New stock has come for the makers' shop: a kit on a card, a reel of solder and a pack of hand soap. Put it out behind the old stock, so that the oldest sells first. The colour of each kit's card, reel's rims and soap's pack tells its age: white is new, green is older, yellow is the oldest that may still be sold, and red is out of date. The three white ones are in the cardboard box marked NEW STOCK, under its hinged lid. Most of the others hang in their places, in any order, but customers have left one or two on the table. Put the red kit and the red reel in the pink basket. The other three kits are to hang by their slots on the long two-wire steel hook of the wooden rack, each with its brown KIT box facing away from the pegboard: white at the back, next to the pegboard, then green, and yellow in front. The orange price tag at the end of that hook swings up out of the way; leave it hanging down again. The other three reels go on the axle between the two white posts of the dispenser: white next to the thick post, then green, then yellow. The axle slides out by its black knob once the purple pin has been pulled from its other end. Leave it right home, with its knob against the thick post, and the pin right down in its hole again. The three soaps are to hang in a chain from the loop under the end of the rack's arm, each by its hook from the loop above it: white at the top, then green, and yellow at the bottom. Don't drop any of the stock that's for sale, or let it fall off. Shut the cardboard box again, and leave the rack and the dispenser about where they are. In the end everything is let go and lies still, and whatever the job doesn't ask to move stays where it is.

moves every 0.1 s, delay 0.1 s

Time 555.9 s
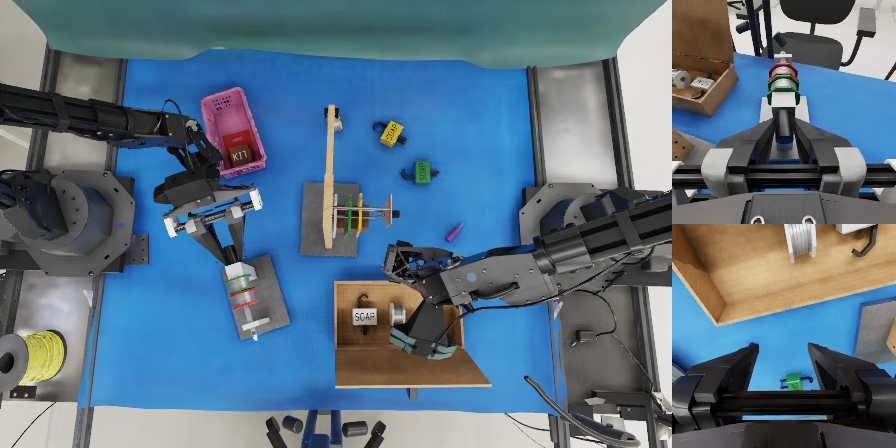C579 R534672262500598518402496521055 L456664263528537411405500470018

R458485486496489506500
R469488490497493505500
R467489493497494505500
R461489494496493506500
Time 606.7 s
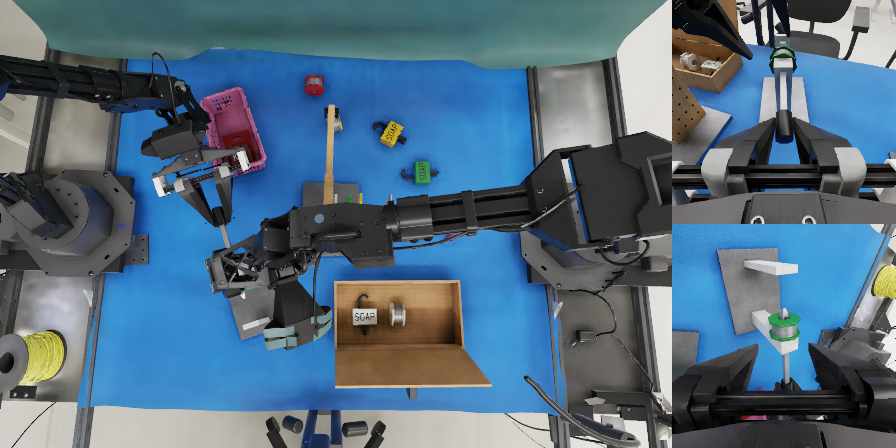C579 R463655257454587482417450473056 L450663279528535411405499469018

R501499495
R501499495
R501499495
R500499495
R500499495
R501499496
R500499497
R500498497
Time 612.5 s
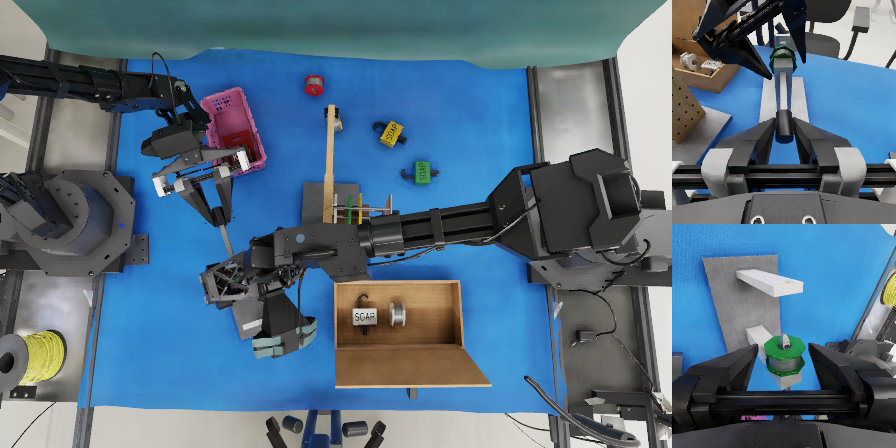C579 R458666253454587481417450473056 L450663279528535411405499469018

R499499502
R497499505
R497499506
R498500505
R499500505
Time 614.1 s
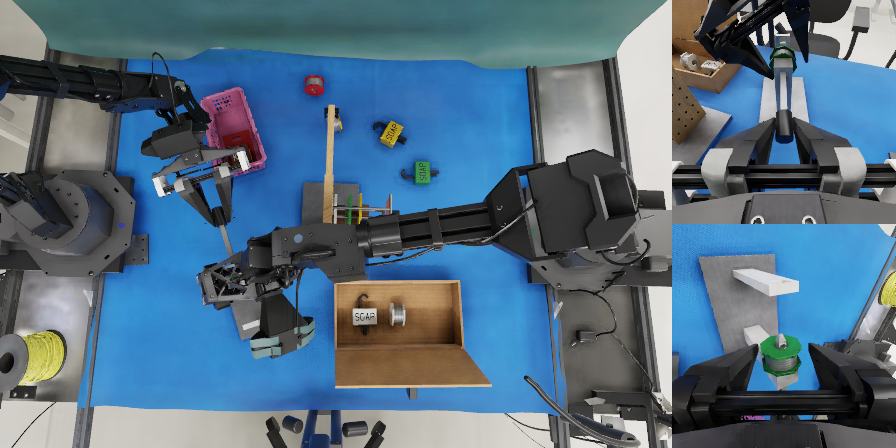C579 R458666253454587481418450473056 L450663279528535411405499469018

R502502502
R500499501
R500498501
R500497501
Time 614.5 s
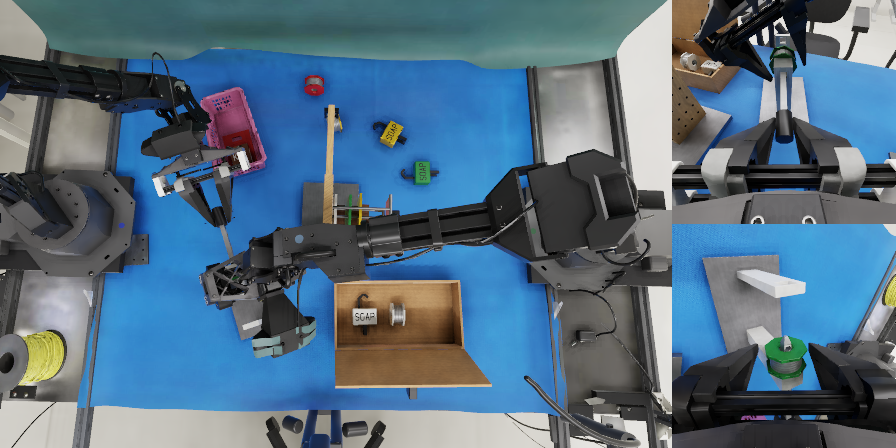C579 R458667253455587481417451473056 L450663279528535411405499469018

R499497501
R500498500
R500497501
R500497501
R500498501
R500498501
R500497501
R500498501
R500497501
R500498501
R499497501
R499497500
R497493504
R495489507500501501500
R495489506
R495490504
R497494500
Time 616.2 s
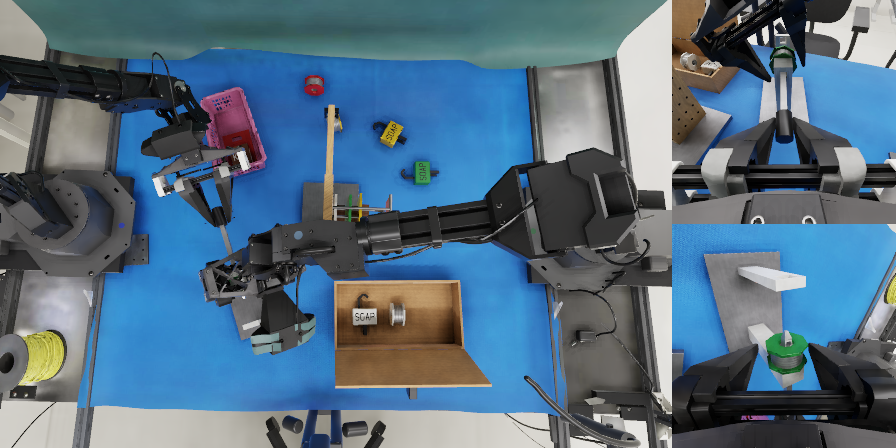C579 R458666254455588482417452473056 L450663279528535411405499469018

R498496498
R498496498
R499495499
R500497499
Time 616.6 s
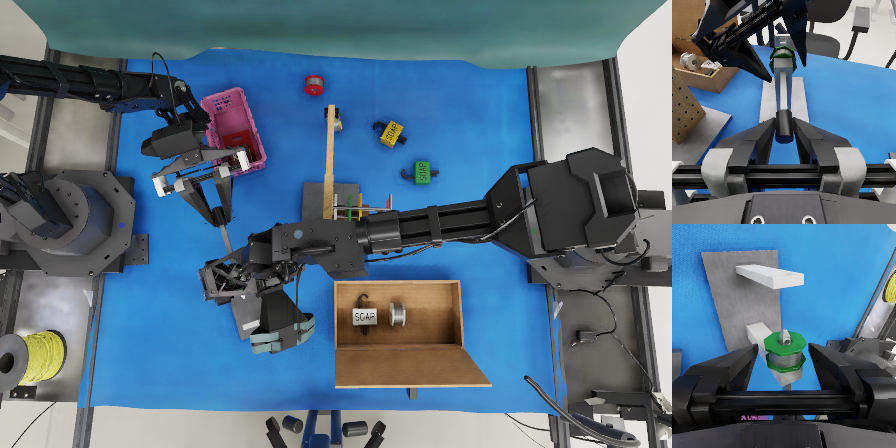C579 R458666254454587482417451474056 L450663279528535411405499469018

R500496499
R500496500
R500496499
R500496499
R500496499
R500496499
R500496500
R500496499
R500496498
R499496499
R500496498
R500496498
R500496498
R500496499
R500496498
R500496498
R500497499
R500498499
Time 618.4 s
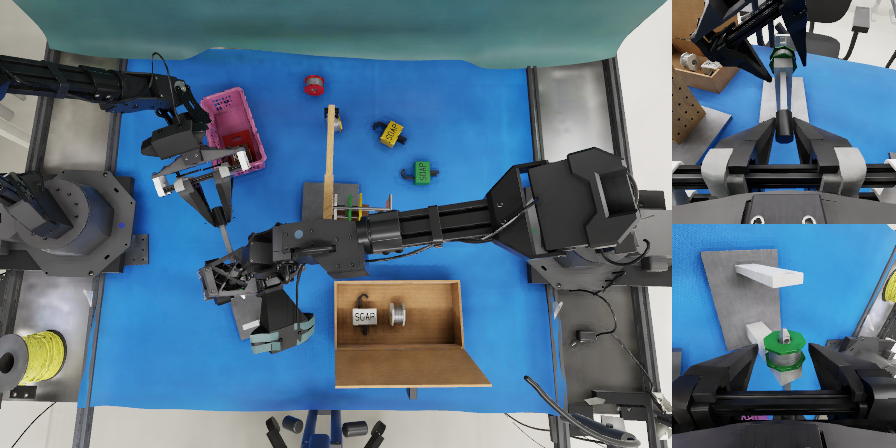C579 R458666254454587482417451474056 L450663279528535411405499469018

R500498499
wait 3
R500498499500499499500
R501499498
R500499498
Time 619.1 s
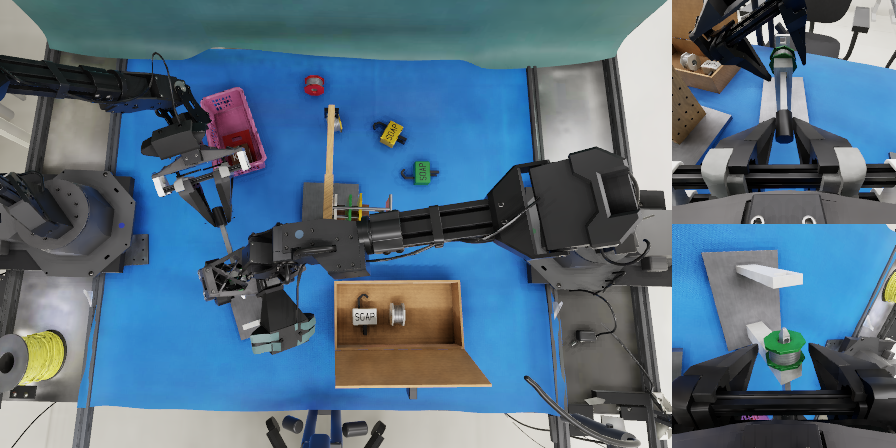C579 R458666254455588482417452473056 L450663279528535411405499469018

R498498499
R497496500
R497497500
R497497500
R497498500
R497497500
R497496499
R497496500
R497497500
R497497500
R497496500
R497498500
R497498500
R497497500
R497497500
R497497500
R497498500
R497498500
R498498500
R498498499
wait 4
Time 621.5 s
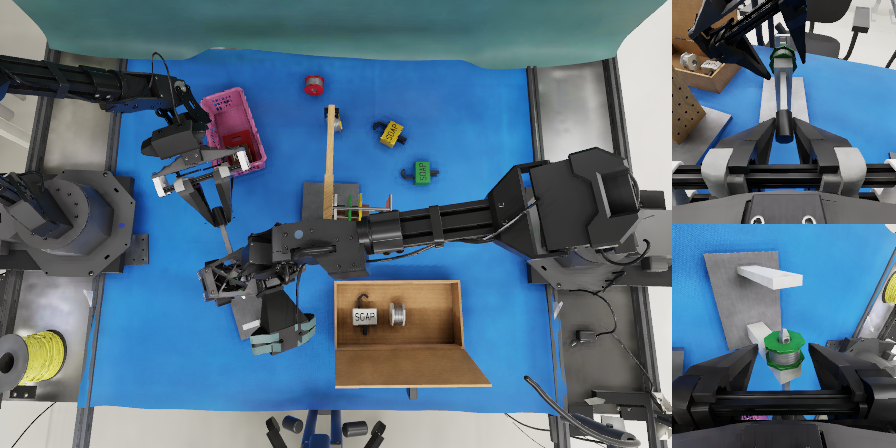C579 R458665254455587482417451473056 L450663279528535411405499469018

R500503499
R500505499
R500505499
R501505499
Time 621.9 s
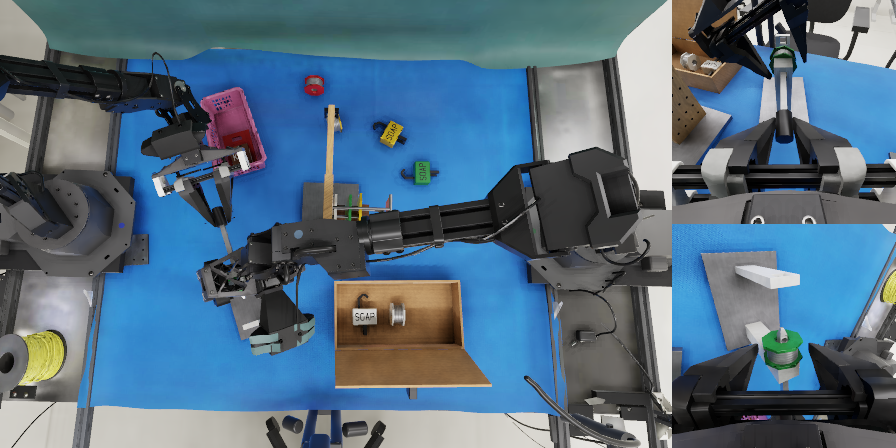C579 R458665254454587482417451473056 L450663279528535411405499469018

R501504500
R501501500
hold
hold
hold
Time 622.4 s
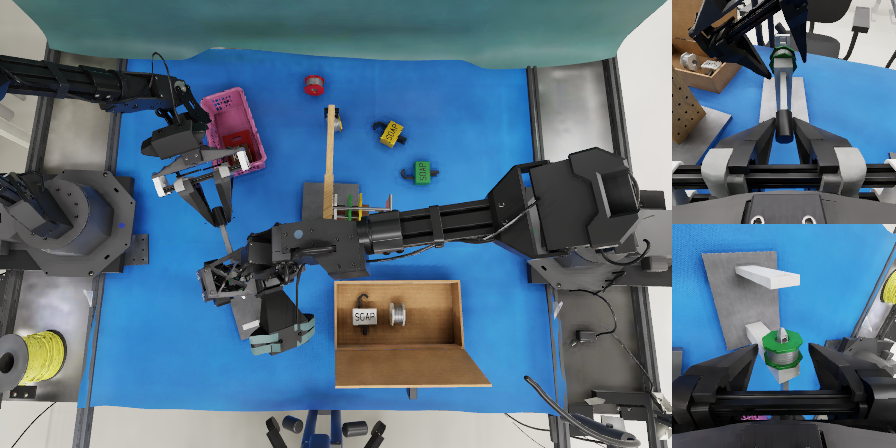C579 R458665254455587482417451473056 L450663279528535411405499469018

hold
R500501500500500500494
R500501499500500500494
R500501500500500500488
R500501500500500500488
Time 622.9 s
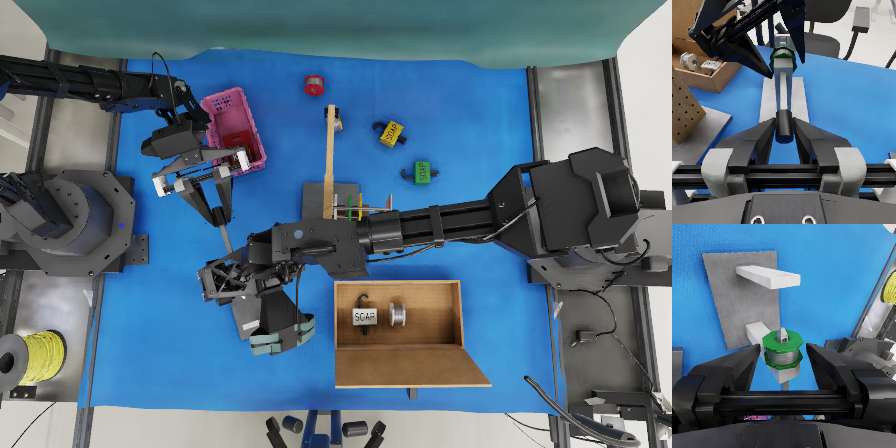C579 R458665254455587482417451473047 L450663279528535411405499469018

R500502500500500500488
R500501499500500500488
R500500500500500500488
R500501501500500500488
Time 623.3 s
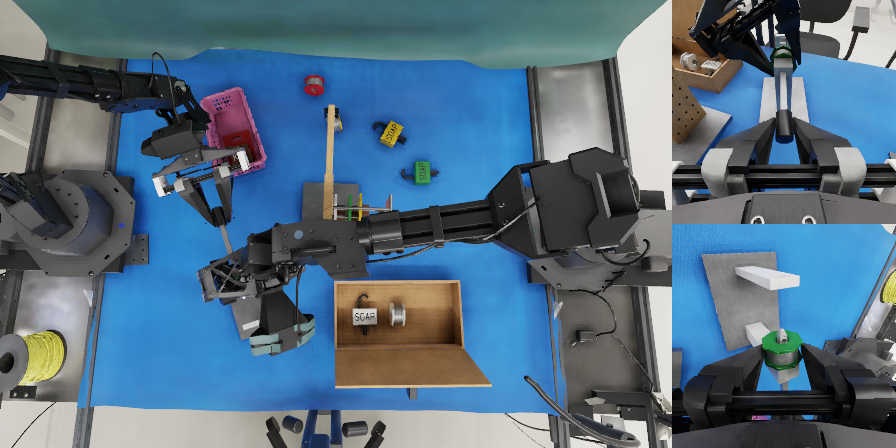C579 R458665254455587481417451473038 L450663279528535411405499469018

R500501500500500500494
R500501500500500500494
R500501500500500500494
R500501500500500500504
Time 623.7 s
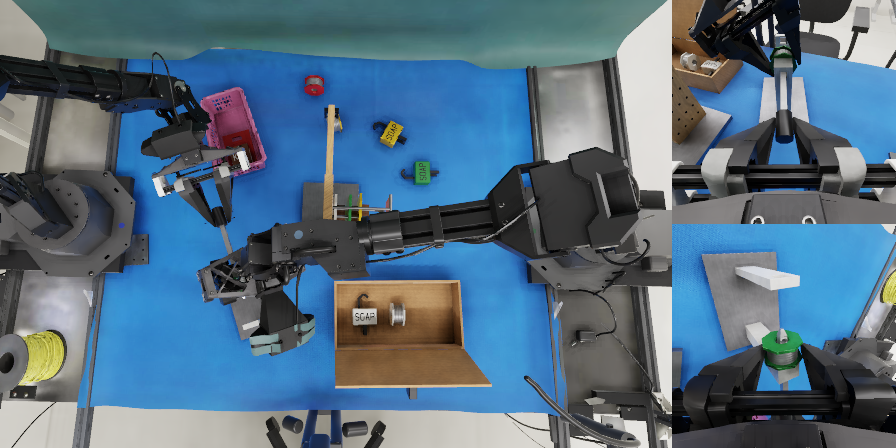C579 R458665254454587481417451473038 L450663279528535411405499469018

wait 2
R501503498
R503504496
R504506494500500499500
R506507494
R507506491
R507506489
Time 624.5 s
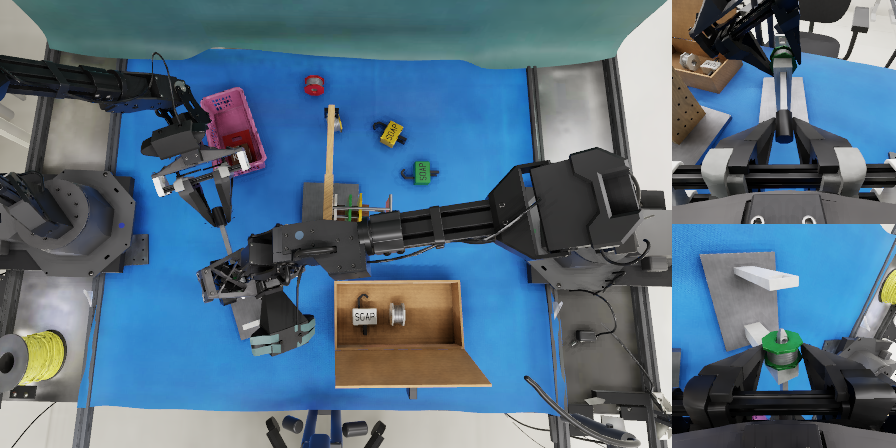C579 R458665254453587482417450474038 L450663279528535411405499470018

R507505488
R508505486
R508504485
R508505486
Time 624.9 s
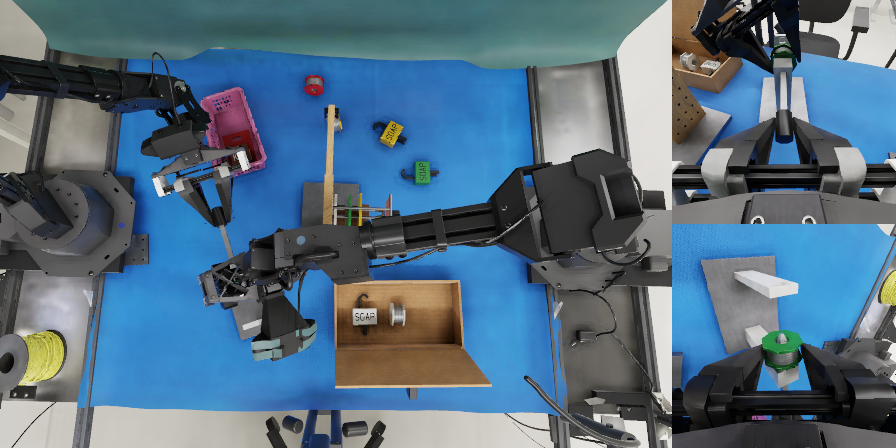C579 R458665252454587482417450474038 L450663279528535411405499470018

R508504486
R508503485
R507504487
R507503488
